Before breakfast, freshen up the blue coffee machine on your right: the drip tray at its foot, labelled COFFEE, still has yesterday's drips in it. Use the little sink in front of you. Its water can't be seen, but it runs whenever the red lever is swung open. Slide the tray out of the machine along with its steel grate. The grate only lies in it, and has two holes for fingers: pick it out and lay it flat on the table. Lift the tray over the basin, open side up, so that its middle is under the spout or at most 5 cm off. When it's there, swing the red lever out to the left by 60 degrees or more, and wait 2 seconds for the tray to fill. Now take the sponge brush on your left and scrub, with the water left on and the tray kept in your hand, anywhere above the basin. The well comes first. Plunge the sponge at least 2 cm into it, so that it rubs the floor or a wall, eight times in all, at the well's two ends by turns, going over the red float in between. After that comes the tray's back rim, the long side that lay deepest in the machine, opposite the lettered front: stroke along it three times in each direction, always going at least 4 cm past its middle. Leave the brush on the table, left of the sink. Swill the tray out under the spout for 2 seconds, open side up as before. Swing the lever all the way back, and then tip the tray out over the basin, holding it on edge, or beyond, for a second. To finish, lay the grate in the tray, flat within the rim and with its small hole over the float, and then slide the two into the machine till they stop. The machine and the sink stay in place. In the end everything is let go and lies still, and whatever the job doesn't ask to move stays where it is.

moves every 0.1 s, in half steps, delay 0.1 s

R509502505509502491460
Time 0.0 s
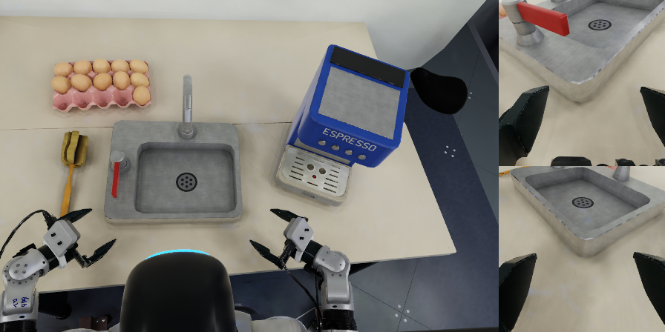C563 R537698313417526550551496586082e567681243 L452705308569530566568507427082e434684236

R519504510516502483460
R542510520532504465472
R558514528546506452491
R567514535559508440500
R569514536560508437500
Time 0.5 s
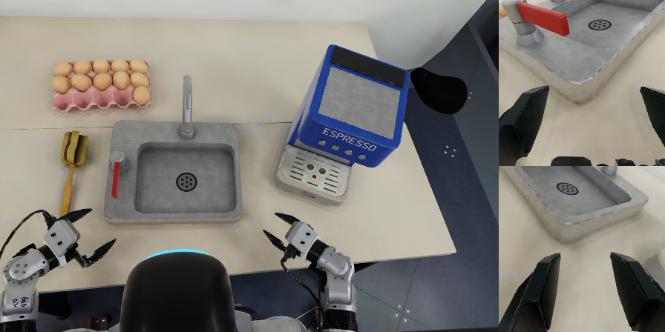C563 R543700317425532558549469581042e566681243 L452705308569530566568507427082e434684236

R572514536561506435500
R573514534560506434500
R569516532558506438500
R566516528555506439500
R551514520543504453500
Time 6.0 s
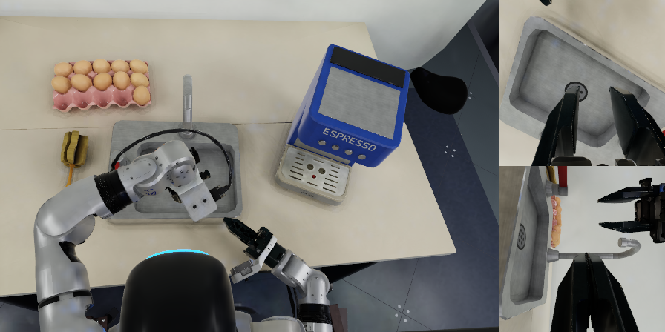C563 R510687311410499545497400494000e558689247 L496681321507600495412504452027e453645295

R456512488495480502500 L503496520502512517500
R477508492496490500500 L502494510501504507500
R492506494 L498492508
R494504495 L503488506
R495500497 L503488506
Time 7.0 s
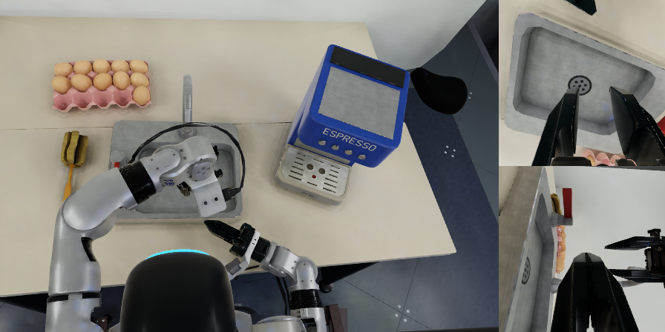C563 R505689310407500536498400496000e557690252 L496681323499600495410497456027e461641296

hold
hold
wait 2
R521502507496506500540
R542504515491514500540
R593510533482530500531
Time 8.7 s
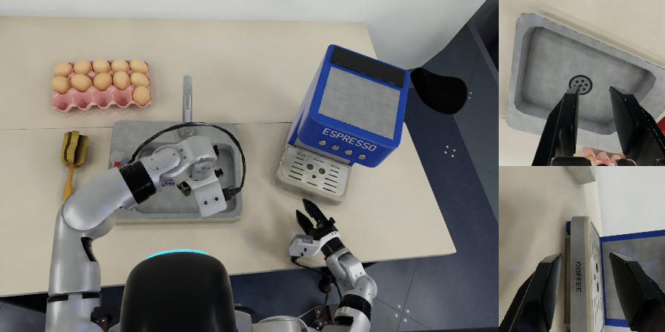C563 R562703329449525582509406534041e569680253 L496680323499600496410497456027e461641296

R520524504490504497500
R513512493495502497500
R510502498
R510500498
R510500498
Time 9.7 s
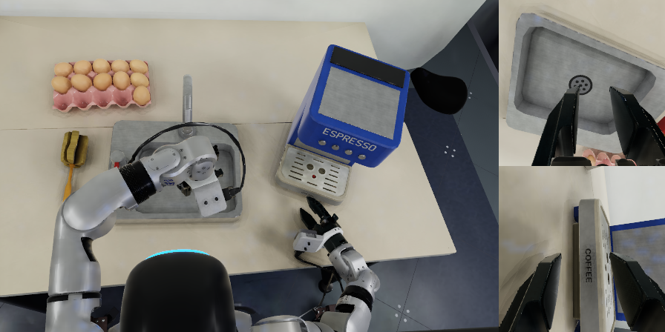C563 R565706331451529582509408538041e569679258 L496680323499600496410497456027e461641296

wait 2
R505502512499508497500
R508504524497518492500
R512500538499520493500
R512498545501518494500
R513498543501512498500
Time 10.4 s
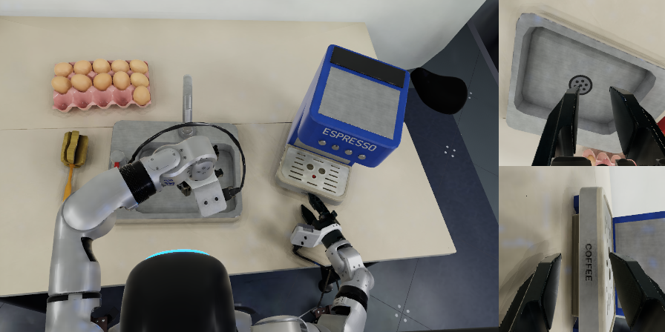C563 R567706336459532586509408538041e568680259 L496680323499600496410497456027e461641296

R510506537498506499500
R505510521
R501508507
R497496501509498496500
R495484504523498492500
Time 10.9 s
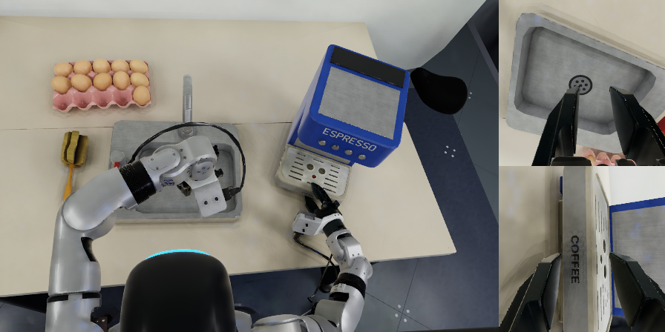C563 R569707341463532587510408538041e567680263 L496680323499600496410497456027e461641296

R495480504528498490500
R495478504531498489500
R497482505523500494500
R497490505513500498500
R495494506
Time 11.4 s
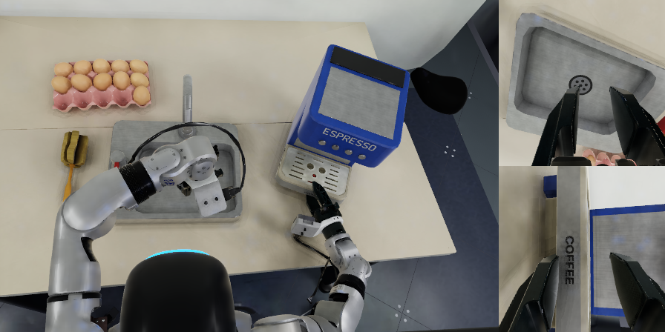C563 R568704341463519591504402522041e567680263 L496680323499600496410497456027e461641296

R495496506
R495494506
R495494506
R495494504
R495496504
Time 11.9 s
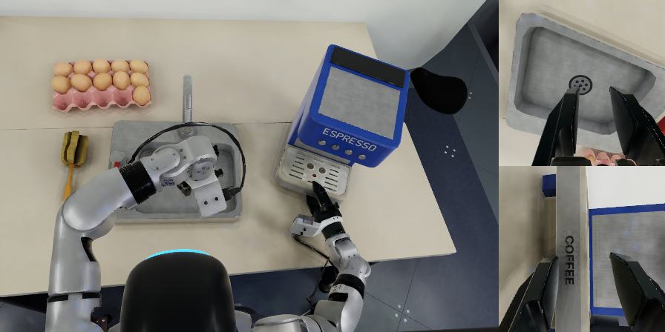C563 R568704341464518591504402521041e567680264 L496680323499600496410497456027e461641296

R496496503
hold
hold
hold
R500500500500500500460
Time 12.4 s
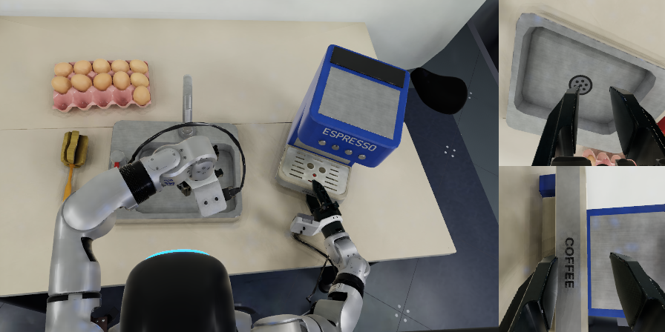C563 R568703341464518591504402521041e567680264 L496680323499600496410497456027e461641296

R500500500500500500460
R500498500500500500472
R500500500500500500480
R500500500500500500480
R500500500500500500480
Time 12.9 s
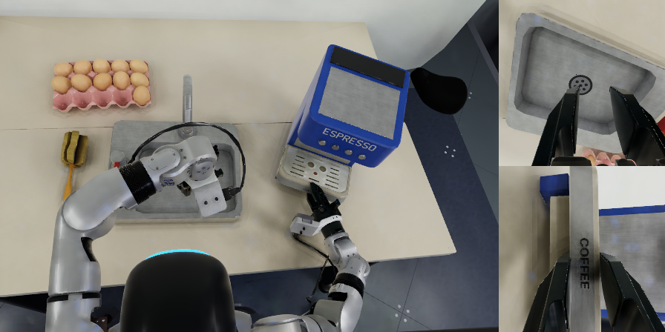C563 R568703341463518591504402521021e567680262 L496680323499600496410497456027e461641296

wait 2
R494498481
R489498460
R482494436
R478490425504500500490
R471474413513500498490
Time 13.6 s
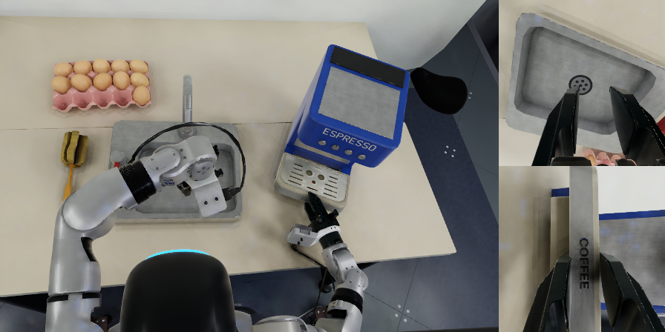C563 R566704333463518591504402521021e566682254 L496680323499600496410497456027e461641296

R470460407522500493490
R442444417529496493490
R416436433530490491490
R386444451524480492490
R374452461517476493490
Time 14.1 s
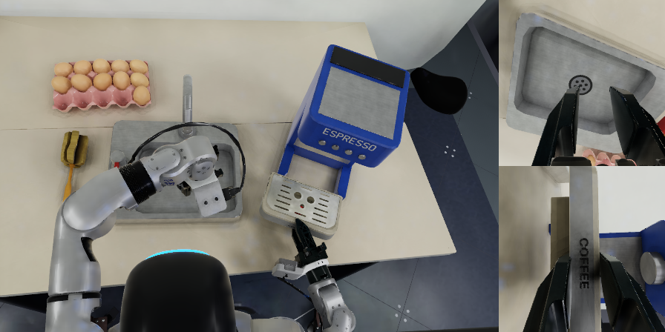C563 R551695314459505591501400506021e560683233 L496680323499600496410497456027e461641296

R365470469511464497490
R364484471506456497490
R364498478501444498490
R364502480498438499490e521510550
R368506485496436500490e524512567
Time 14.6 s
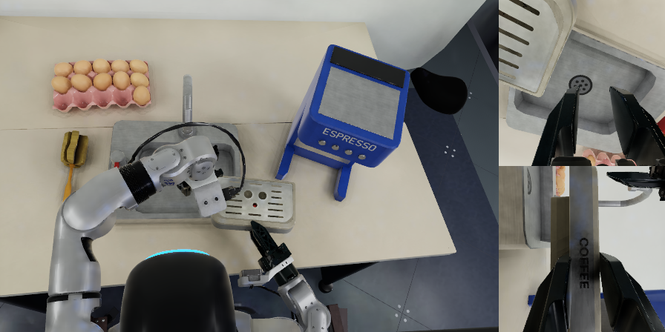C563 R523689311431500573498400497021e557686234 L496680323499600496410497456027e461641296

R375512484493438501490
R405512486494454503490
R432512487494466503490
R465512489492484503490
R482510491495492502490
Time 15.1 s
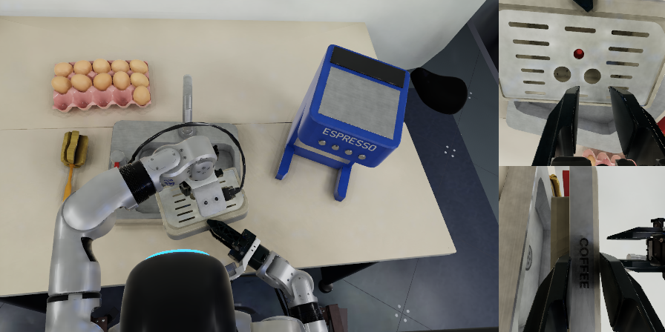C563 R505690310412501547497400498021e559688246 L496680323499600496410497456027e461641296

R495506493
R497504494
R497502494
R496502495
R497502496
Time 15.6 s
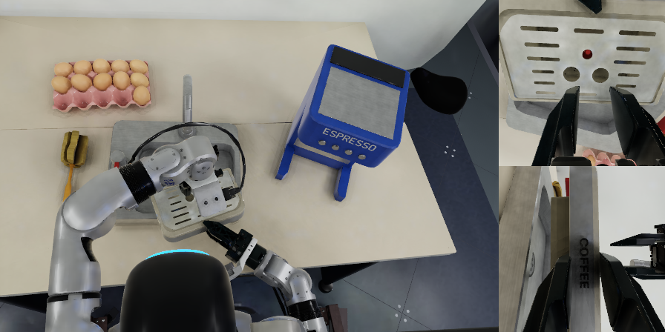C563 R505690310411502546497400499021e559688247 L496680323499600496410497456027e461641296

hold
hold
hold
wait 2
L504516502504504500500
L507532504506506501500
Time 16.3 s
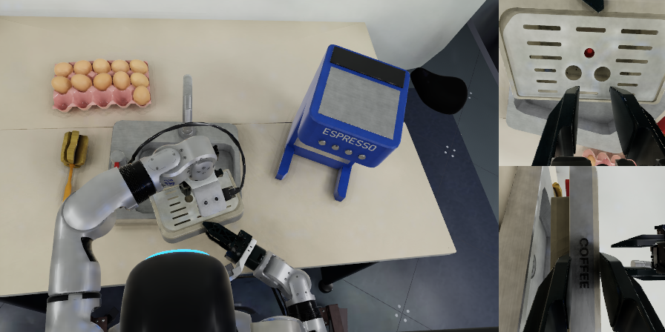C563 R504691309411501546498400499021e559688247 L496681323499600496410497456027e461641296

L507542504506508501500
L504544502505506503500e503502499
L504538500504506502500e503494499
L500534496
L500522496
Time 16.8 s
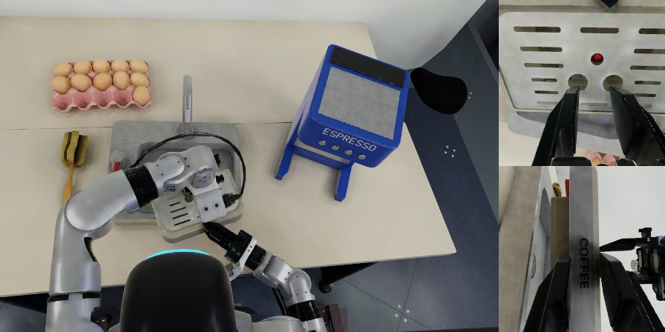C563 R504691309411501546498400499021e559688247 L497688324498600501409499459027e461642296

L502512496
L500508496
L500506496
L502506496
L500506496
L502504496
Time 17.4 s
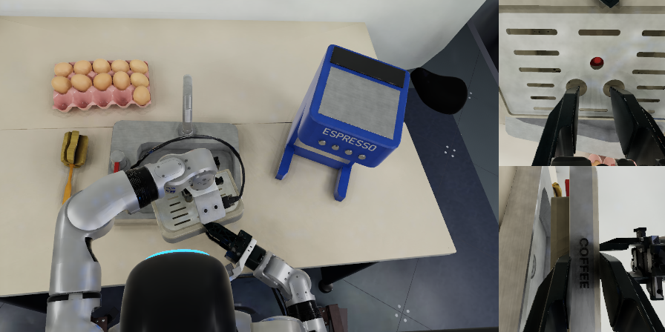C563 R504691309411501546498400499021e559688247 L497689324498600500409499460027e461642296

L501504498
hold
hold
hold
hold
L500500500500500500474
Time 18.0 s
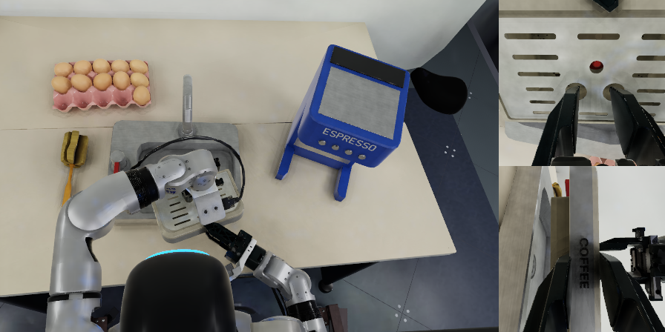C563 R504691309411501546498400499021e559688247 L497690324498600500408498460027e461642296

L500500500500500500474
L500500500500500500486
L500500500500500500488
L500500500500500500488
L500500500500500500488
L500482500
L500464500
L478452486500506500490
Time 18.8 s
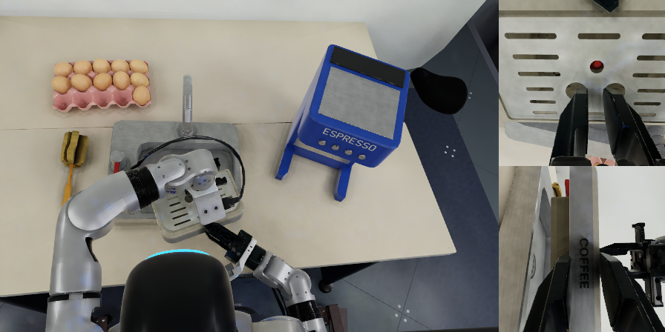C563 R504691309411501546499400499021e559688247 L497689323498600500408498460013e460642295

L455452474499510497490
R494500515498502499490 L420476451498520499490e407458471
R489498533498504499490 L407498433496532498490e394464456
R480492564496508498490 L389518419495536502490
R475492586495514497490 L392526414493540501490
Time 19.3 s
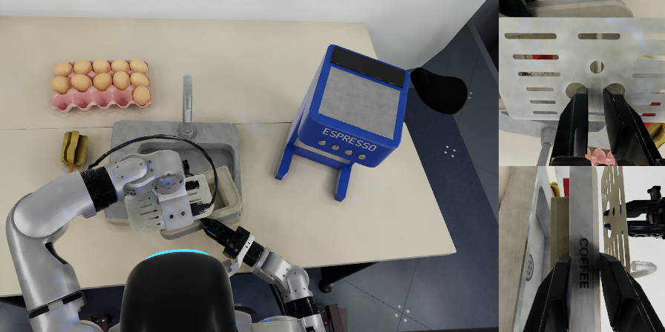C563 R502690314412501547498400500021e557690252 L478683315499600498404498471013e443636289

R471492598492516498490 L402544424495538502490
R472496600490516497490 L411560433497534501490
R479498584493514496490 L445588455499524502490
R485490567497512501490 L467610473498516504490
R493504535497506496490 L496612495502510501490
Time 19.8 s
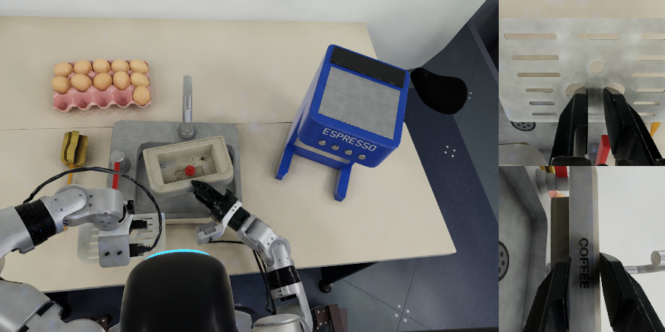C563 R496687333417504556498400504021e551691264 L462698302499600494401498490013e428640278

R496502516 L498608504
R499500506 L498578508505500503490
R497496505 L496554507
R497496505 L495524506
R498496504 L496512503
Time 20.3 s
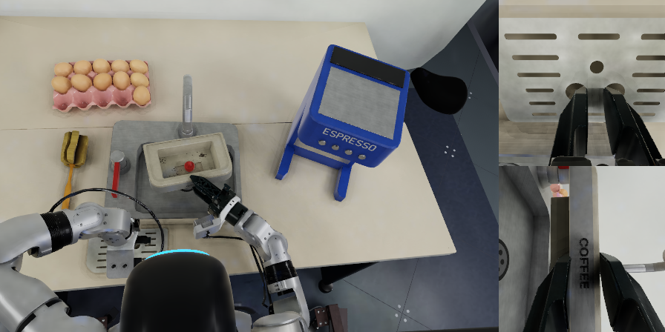C563 R496688334417505556498400505021e549691266 L462714303498600496400498492013e430649281

R498496504 L497504501
hold
hold
hold
hold
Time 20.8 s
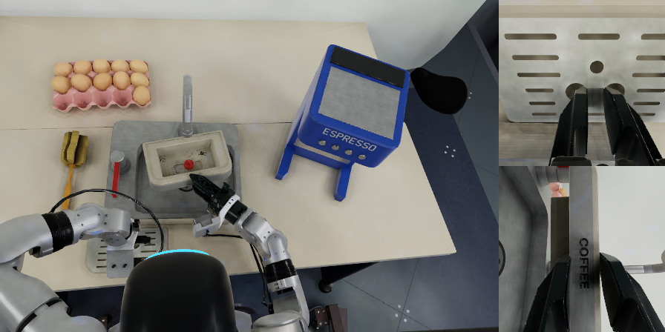C563 R496688334417505556497400504021e549691267 L462715303498600496400497491013e430649281

hold
hold
L501500498500500500514
L501500498500500500510
L501500498500500500508
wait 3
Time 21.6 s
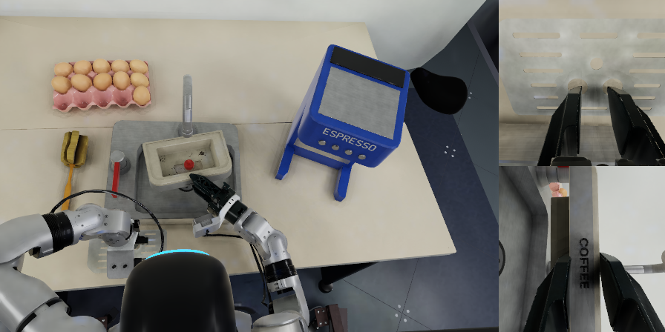C563 R496688334417505556497400504021e549691267 L462715303498600496400498491022e430648281

L500478500
L500454500
L501420514510500498500
L507400526521500500500
L512416558546498502500
L516442585569498502500
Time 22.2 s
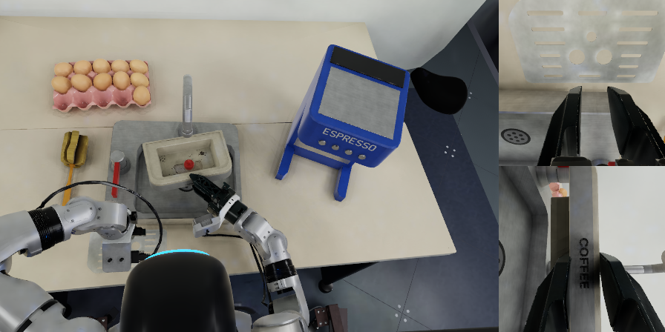C563 R496688334417505556497400504021e549691267 L461702306496600505400497491022e429643279

L506466609571498503500
L500472620560498502500
L484484603535498503500
L469490585518496500500e508512511
L444494545506498501500e489506487
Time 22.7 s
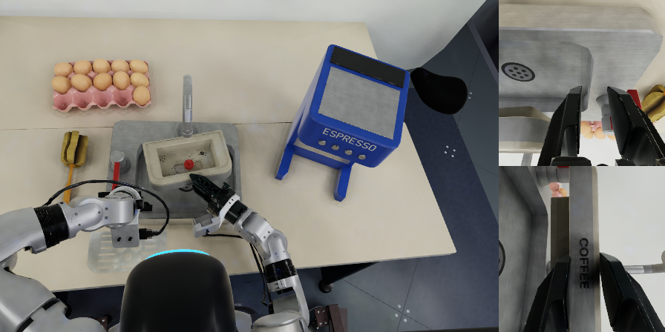C563 R496688334417505556497400504021e549691267 L462697325494591541401498489022e429643280

L433492519
L417490511
L417492515
L421494526
L421496535
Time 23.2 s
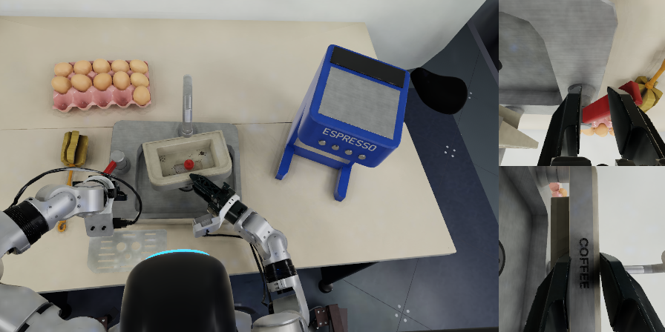C563 R496688334417505556497400504021e549691267 L448696330497590542400500491022e427643277

L426496549
L432494561503496504500
L447494562
L456492558504494502500
L467492537503494504500
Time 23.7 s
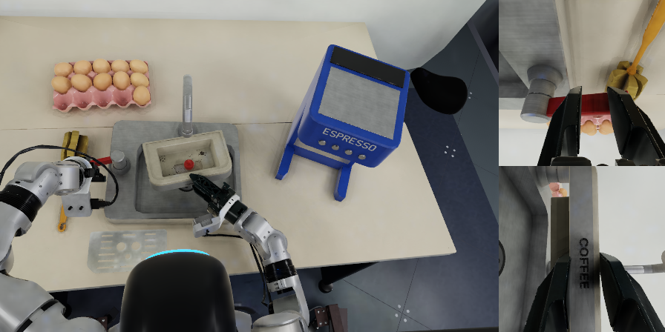C563 R496688334417505556497400504021e549691267 L437697341496591542400500491022e429643280

L476490519503494504500
L484488509
L493488510
L494488508
L494488508
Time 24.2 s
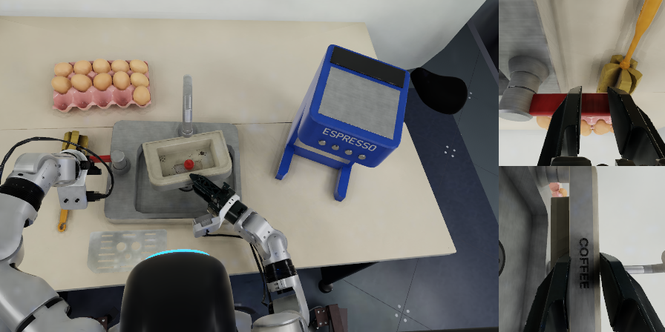C563 R496688334417505556497400504021e549691267 L435697342494591541401498490022e431643282

L496490507
L496492507
L497494505
L498496504
hold
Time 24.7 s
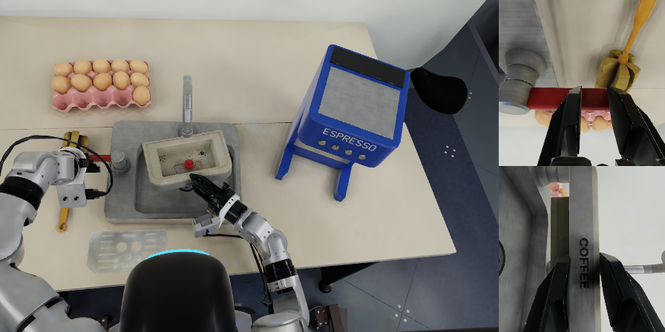C563 R496688334417505556497400504021e549691267 L435696343494590542401498489022e431643282

hold
L496494478503502499518
L493490453503502499518
L479492412503508499511
L473502384500514496500
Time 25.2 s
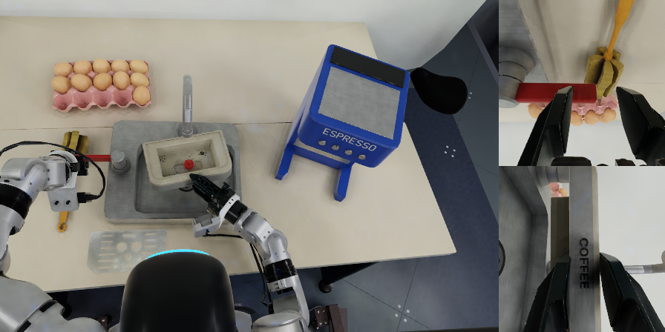C563 R496688334417505556497400504021e549691267 L430694339491589545401497487039e428642277

L475538414501514498500
L495574461501516498500
L508588502499512497500
L498578512
L496548512
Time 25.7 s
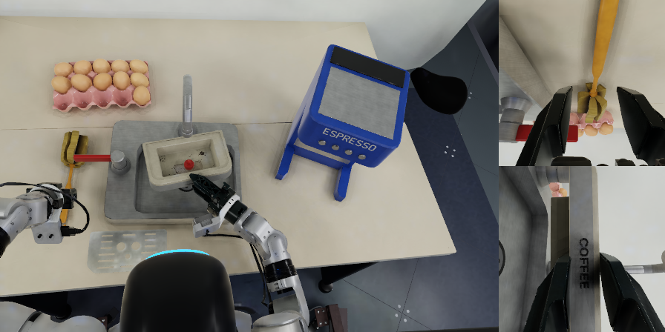C563 R496688334417505556497400504021e549691267 L427705328497588548400499495040e421643267

L496526500
L496512491
L501514489
L502514488
L502514488
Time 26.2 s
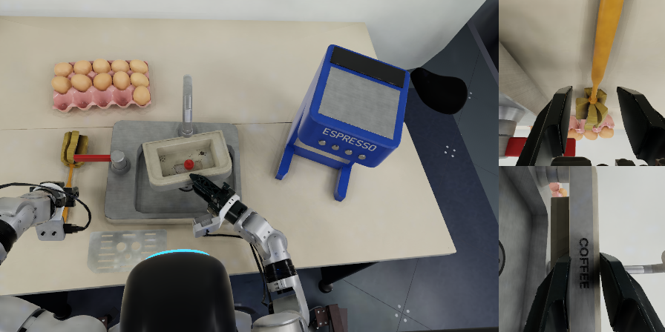C563 R496688334417505556497400504021e549691267 L425707330496588548400499494040e422645269

L503510490
L503506495
L502504496
L502504496
hold
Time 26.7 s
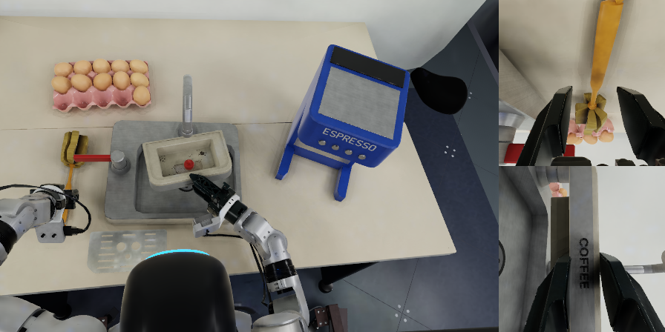C563 R496688334417505556497400504021e549691267 L425708329496588547400499494040e422646270

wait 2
L501514507
L500528513
L497534519
L489528521
L490514515
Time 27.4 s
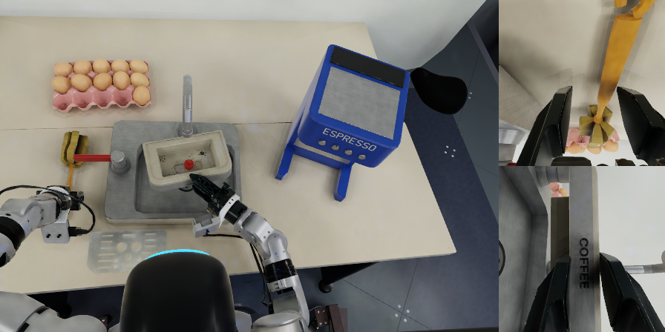C563 R496688334417505556497400504021e549691267 L427714330498589546400500495040e424649272

L488504510
L491498504
L494498503
L496498503
L496498503
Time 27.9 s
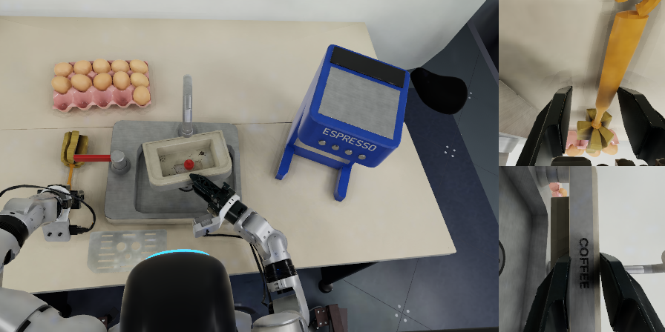C563 R496688334417505556497400504021e549691267 L426714331497589546400499495040e424650273

L496498503
L496498503
hold
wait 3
L500498500500500500461
L500498500500500500461
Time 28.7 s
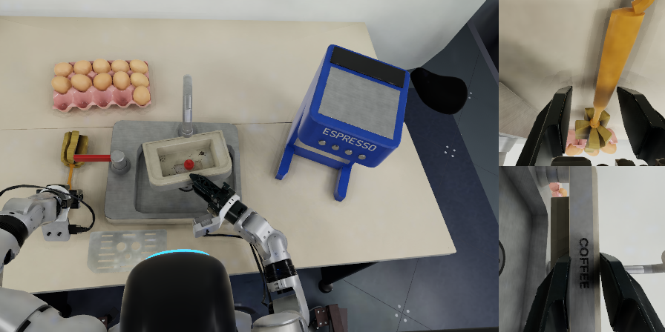C563 R496688334417505556497400504021e549691267 L426714331496589546400499494033e424650273

L500500500500500500474
L500500500500500500489
L500500500500500500490
L500500500500500500490
L500500500500500500491
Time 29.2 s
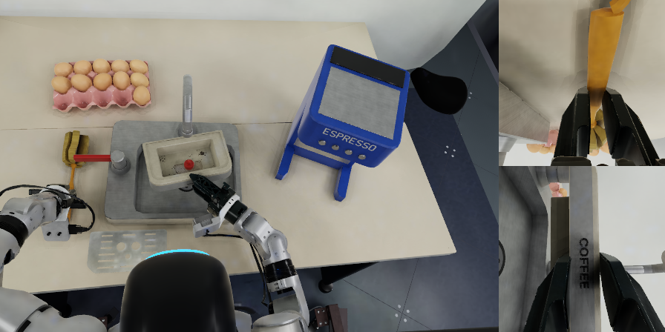C563 R496688334417505556497400504021e549691266 L426714331496588546400499494010e424649273

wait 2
L497480496498496499491
L494460495498490499491
R492502477502502501490 L490424488497480494491
R484502458505502503490 L492402485497472489491
R473504431512504504490 L508384480489466478491
R465502421516504504490 L528382476483464468491
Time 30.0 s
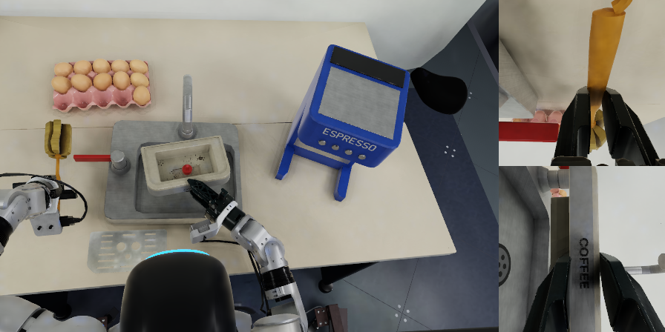C563 R494688330418503557498400504021e548693262 L422700330491589545402500481010e423643270

R473510427525502504490 L560384477477460449491
R481514438533500506490 L579388478472454438491
R490514463523498503490 L598390482468454427491
R492514480509498500490 L606390483469454422490
R496508491 L601392483467452421490
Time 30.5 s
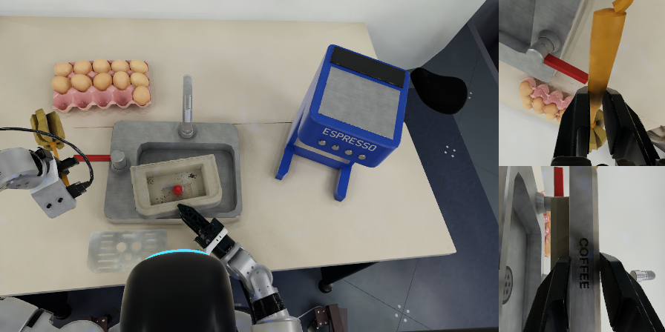C563 R491690318419490558503401486021e546695251 L437672326515594529422530445011e424634269

R497508494 L601390483466452423490
R497508494 L603392484466454423490
R497508494 L601394483468454424490
R498508495 L599410484469456425490
R497506496 L598428486468456427490
